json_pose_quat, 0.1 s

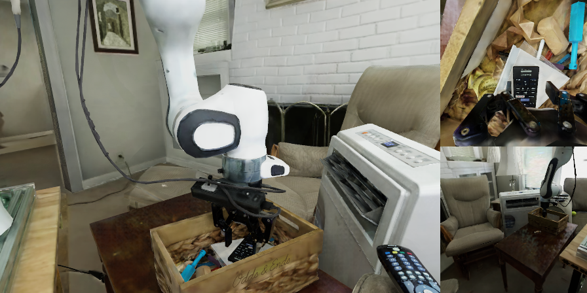R 467 -114 65, -3 6 -100, -52 85 7, 62. Camera 195 -559 425, 45 86 -24, 88 -48 -6
{"arm": {"position": [0.467, -0.114, 0.065], "rotation": [0.008, 0.271, -0.962, -0.032], "gripper": 0.062}}

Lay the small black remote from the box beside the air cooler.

{"arm": {"position": [0.468, -0.117, 0.049], "rotation": [0.007, 0.276, -0.961, -0.019]}}
